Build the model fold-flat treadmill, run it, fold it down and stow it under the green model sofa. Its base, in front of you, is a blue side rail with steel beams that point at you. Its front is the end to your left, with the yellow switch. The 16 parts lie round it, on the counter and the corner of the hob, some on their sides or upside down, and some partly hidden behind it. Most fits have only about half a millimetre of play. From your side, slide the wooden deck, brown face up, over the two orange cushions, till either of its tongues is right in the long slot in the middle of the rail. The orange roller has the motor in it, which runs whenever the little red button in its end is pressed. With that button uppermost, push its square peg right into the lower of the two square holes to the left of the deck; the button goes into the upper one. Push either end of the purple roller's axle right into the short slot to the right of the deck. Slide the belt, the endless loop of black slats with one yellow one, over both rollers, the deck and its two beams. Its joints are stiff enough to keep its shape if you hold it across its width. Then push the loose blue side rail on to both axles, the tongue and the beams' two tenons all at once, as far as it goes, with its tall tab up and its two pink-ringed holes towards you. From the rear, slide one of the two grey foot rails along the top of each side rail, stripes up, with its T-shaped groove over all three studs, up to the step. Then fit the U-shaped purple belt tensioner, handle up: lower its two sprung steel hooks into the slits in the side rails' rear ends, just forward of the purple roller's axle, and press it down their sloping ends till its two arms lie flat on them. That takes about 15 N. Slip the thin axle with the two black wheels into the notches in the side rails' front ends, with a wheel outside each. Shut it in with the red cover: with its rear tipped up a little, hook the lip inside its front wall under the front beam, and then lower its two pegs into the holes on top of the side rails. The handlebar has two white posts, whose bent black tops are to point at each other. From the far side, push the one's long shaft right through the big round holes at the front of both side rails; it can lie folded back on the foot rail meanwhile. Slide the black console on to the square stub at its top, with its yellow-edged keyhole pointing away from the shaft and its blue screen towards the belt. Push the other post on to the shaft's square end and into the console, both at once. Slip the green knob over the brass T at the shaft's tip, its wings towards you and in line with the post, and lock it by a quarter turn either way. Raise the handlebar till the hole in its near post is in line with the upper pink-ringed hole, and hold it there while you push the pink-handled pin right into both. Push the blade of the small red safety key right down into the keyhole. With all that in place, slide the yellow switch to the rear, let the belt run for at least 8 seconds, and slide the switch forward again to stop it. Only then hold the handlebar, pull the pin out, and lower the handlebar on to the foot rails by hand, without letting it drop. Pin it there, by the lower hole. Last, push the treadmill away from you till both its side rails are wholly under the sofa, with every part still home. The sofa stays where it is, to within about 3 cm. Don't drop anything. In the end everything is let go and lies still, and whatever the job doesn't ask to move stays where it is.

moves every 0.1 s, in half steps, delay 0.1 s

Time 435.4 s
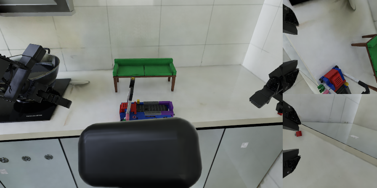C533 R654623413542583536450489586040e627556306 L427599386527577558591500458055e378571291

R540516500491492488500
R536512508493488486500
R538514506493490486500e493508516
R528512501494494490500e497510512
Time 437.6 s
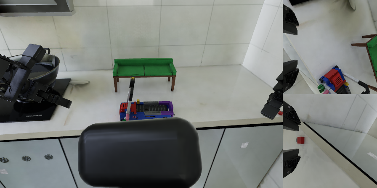C533 R670636418549580534442500582040e621560317 L427599386527577558591500458055e378571291

R510512504
R508510504
R506508504
R506508504
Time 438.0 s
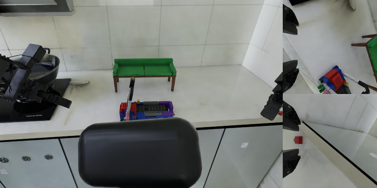C533 R671638419549580534443500582040e620561320 L427599386527577558591500458055e378571291

R506510504
R506508502
R504504500500498500460
R500500500500498502460
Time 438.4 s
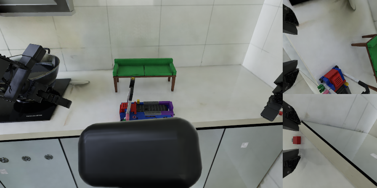C533 R672640420549580534442500582031e619562321 L427599386527577558591500458055e378571291

R500500500500500502470
R498502498498500500484
R500504498498500500484
R500504498500500500484
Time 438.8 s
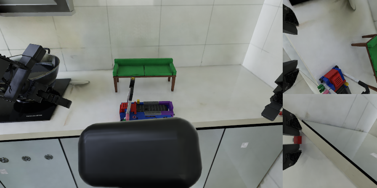C533 R672639420548581534442500581017e619562321 L427599386527577558591500458055e378571291

hold
hold
hold
hold
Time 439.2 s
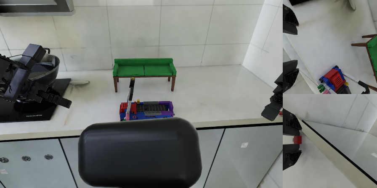C533 R673639420548580535442500582017e619561320 L427599386527577558591500458055e378571291

hold
R496472498
R494442498
R476428505513504513490
R458436508525506523490
R434442505529506529490
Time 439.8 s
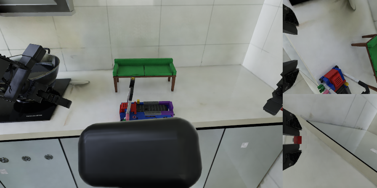C533 R669630418543582539445490583017e623559314 L427599386527577558591500458055e378571291

R416438508529506529490
R413442510523504525490
R422450508515502521490
R428454507511502521490
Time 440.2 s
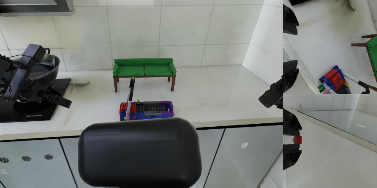C533 R653621419529582549452469582017e629561303 L427599386527577558591500458055e378571291

R456468504507502512490e509516486
R456470504508502510490e509516488
R442468501507504516490
R430462503507504518490
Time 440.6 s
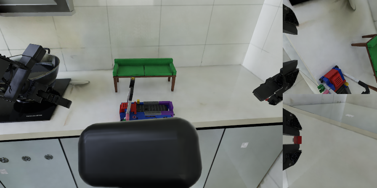C533 R642616419521583551458460582017e631564300 L427599386527577558591500458055e378571291

R456468504506502510490
R456472502506502510490
R444470501505504514490
R430464503505502516490
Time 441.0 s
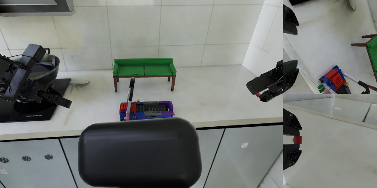C533 R631611419514583554464454581017e632564299 L427599386527577558591500458055e378571291

R454472502504500510490
R456472502502502510490
R444470501501504516490
R430464503501502516490e496494510
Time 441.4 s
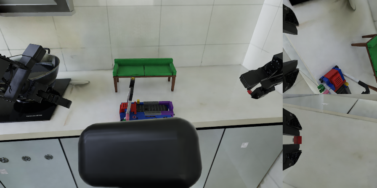C533 R620606419506584554470450581018e631563299 L427599386527577558591500458055e378571291

R456476502502500510490e498500508
R454478502501500512490
R444474499499502516490
R430466503501502516490
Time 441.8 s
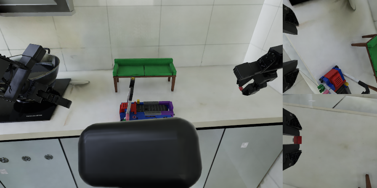C533 R609602418498584554476447582018e630561301 L427599386527577558591500458055e378571291

R454476502502502510490
R456480502500502510490
R442476501499502514490
R430468503501500514490
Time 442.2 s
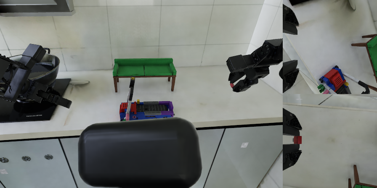C533 R597598418491584553483446582018e629559303 L427599386527577558591500458055e378571291

R456478502502500510490
R456480502500502510490e493496514
R442476499495502516490e487492521
R426470498495498518490
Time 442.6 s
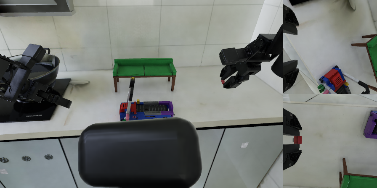C533 R586594418483584552489446583017e627556305 L427599386527577558591500458055e378571291

R456478502498500510490
R458480504498502510490
R442478503495502516490
R432470503495500518490
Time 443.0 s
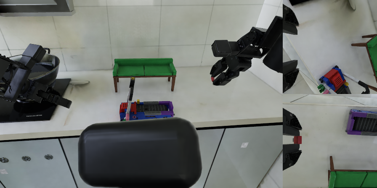C533 R574590417474583549494448585018e624553309 L427599386527577558591500458055e378571291

R460478504497500512490
R460480504497500512490
R442478503495500516490
R430474503495500518490
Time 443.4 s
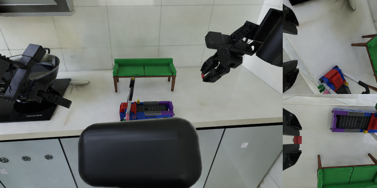C533 R562587417465582545498451587018e621551312 L427599386527577558591500458055e378571291

R458480504497500512490e487500519
R460482504495500512490e487504521
R442480501491500516490
R428474501491498518490
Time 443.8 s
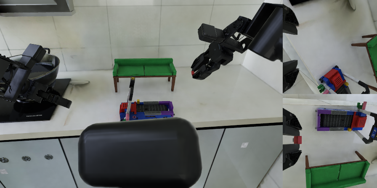C533 R551583417456580541503456590018e618549316 L427599386527577558591500458055e378571291

R456480504495500512490
R458482504495500512490
R442482503491498518490
R428478503489496519490
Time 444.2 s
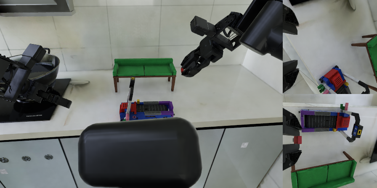C533 R539580416447577536505461592018e613548320 L427599386527577558591500458055e378571291

R456484504493498512490
R456484504493498514490
R440480503489496519490e474512531
R428480503487494521490e468514537
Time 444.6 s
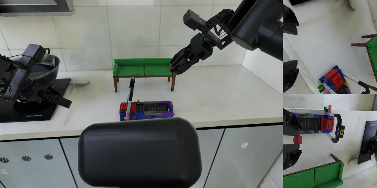C533 R528577416438573529507468595017e609548325 L427599386527577558591500458055e378571291

R456486502491498514490
R458488504491496514490
R440484501487494521490
R442488501487494519490
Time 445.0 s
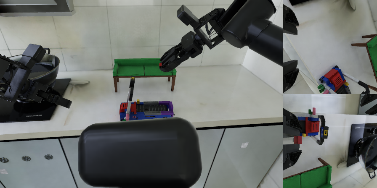C533 R516575415428566520506478597017e603550331 L427599386527577558591500458055e378571291

R448490503485492521490
R438488501481488525490
R438494503477486527490
R448496503479488527490
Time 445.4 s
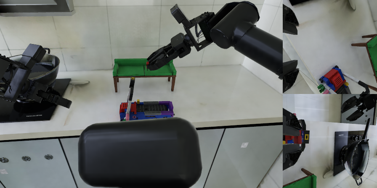C533 R504573414417555504500492600017e596553337 L427599386527577558591500458055e378571291

R472498509487494517490
R478504507492496510490e481524517
R474502503494496510490e481522515
R472506501494498510490
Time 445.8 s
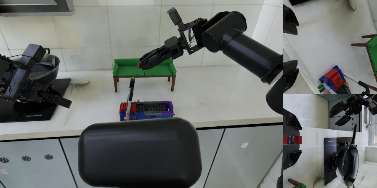C533 R498574415412547497496500600018e590557341 L427599386527577558591500458055e378571291

R480504501496498506490
R486500501
R492504502
R496506502
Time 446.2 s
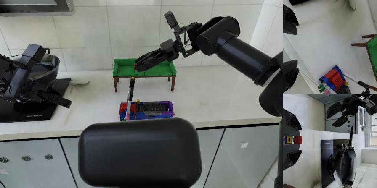C533 R495576415411545495495501600018e588559343 L427599386527577558591500458055e378571291

R496510502
R498510500
R498510500
R498506500
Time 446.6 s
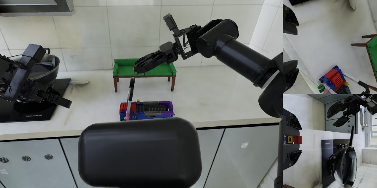C533 R495578415411545495495502600018e589560343 L427599386527577558591500458055e378571291

hold
hold
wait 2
R498500500500502502490
R498502498500504502490
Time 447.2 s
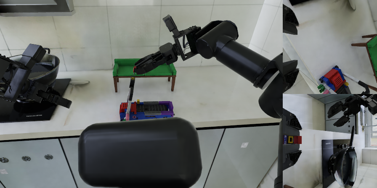C533 R494578415410544495495501600018e589561343 L427599386527577558591500458055e378571291

R500506496
R498510496
R496510498
R498510498
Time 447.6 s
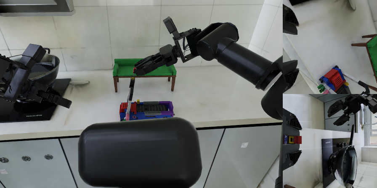C533 R494580415410544497497502600018e591562342 L427599386527577558591500458055e378571291

R498506500
hold
hold
hold
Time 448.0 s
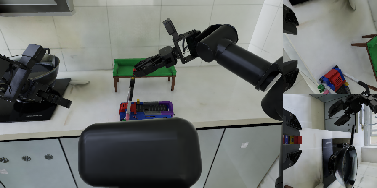C533 R494581414410544496497502600018e591562342 L427599386527577558591500458055e378571291

hold
R500502500502500498490
R500506502
R498510500
R498510500
R498514498
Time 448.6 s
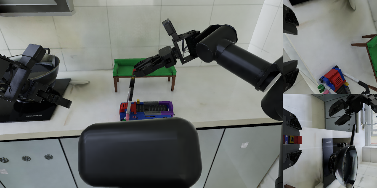C533 R493582415410544497497501600018e591562342 L427599386527577558591500458055e378571291

R498514498
R500512498
R500512500
R500512500
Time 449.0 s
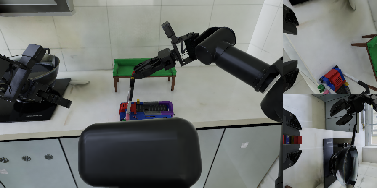C533 R493584415410544497497501600018e591563343 L427599386527577558591500458055e378571291

R500512500
R502512500
R502514500
R502512500
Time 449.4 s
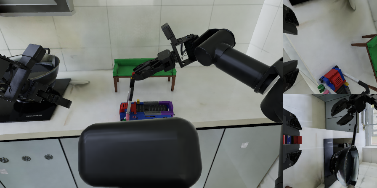C533 R493585415410544497497501600018e591564343 L427599386527577558591500458055e378571291

R502508500
R502504500
R502504500
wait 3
R502506500
R502510500
R502510500
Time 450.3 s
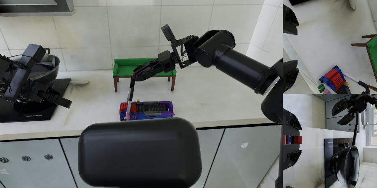C533 R493586415410544497497500600018e592565343 L427599386527577558591500458055e378571291

R502508500
R502508500
R502508500
R502508500
R500508500
R500508500
R502508500
R502508500498502498514
R500508500498502498512
R500508500498500500510
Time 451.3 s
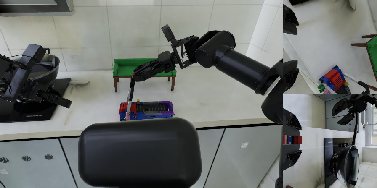C533 R493587415411545498498501600024e592565342 L427599386527577558591500458055e378571291

hold
hold
hold
hold
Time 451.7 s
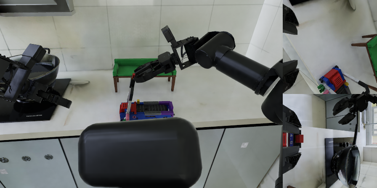C533 R493587415410544497497501600028e592565342 L427599386527577558591500458055e378571291

R514492499
R526484499
R544472504
R552462507
R559486515504502498500
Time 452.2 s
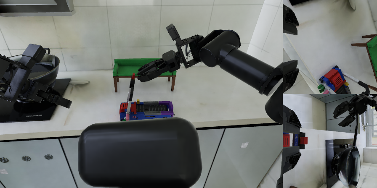C533 R501584414410544496496502600028e594564341 L427599386527577558591500458055e378571291

R563514521504500496500
R543518516
R525534517500502498500
R517552519
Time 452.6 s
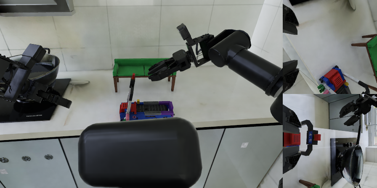C533 R509588418411546497496500600028e596566341 L427599386527577558591500458055e378571291

R519566521498500498500
R513568519498500496505
R505566518500500496505
R503564518e488542509
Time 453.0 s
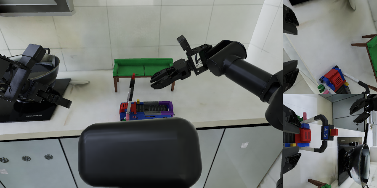C533 R512600421413548496496501600030e595571342 L427599386527577558591500458055e378571291

R497558516e486540509
R487540511500500502500
R488530509
R492526510502502498500
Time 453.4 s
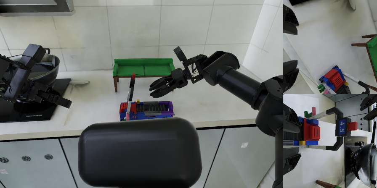C533 R510613423413550495495501600032e592577344 L427599386527577558591500458055e378571291

R498522510
R492512506
R490508504
R490508504
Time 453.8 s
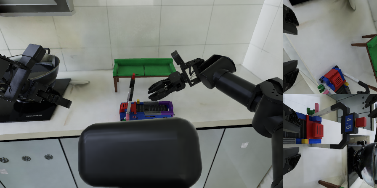C533 R509617424414550496496501600032e590579345 L427599386527577558591500458055e378571291

R492506504
R492506504
R494506504
R494506504
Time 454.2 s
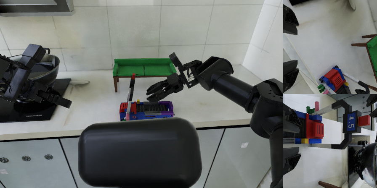C533 R508619424414550496496501600032e589580345 L427599386527577558591500458055e378571291

R496500504
R498496504
R500494504
R500494504
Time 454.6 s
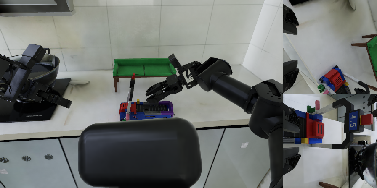C533 R507620424414550496496501600032e589580345 L427599386527577558591500458055e378571291

R500494504
R500496502
R500496502
R500496502
R500496502
R500496502
R500496502
R500496502
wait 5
R482508499
R468516496500498500500
R468518494
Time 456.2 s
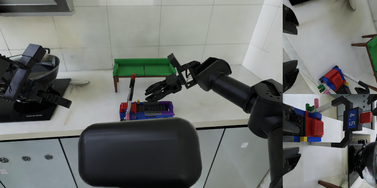C533 R504620424414550496496500600032e587581346 L427599386527577558591500458055e378571291

R476518497
R482516499
R484514497
R486512497
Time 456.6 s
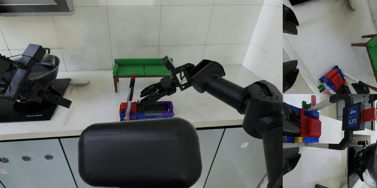C533 R499622424414550496495500600032e585582347 L427599386527577558591500458055e378571291

R492512500
R492512500
R490510500
R490510498
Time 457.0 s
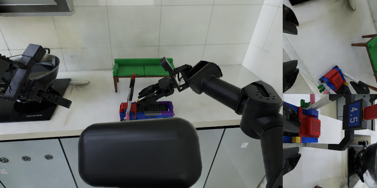C533 R497624424414550496495500600032e583582347 L427599386527577558591500458055e378571291

R492510498
R496508498500500498468
R498506498500500498468
R500506498498500500477
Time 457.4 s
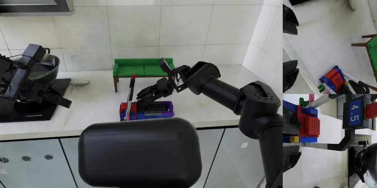C533 R496624424414551496495500600014e583583347 L427599386527577558591500458055e378571291

R500504498498500500488
R502504498500500500487
R502504498500500500487
hold
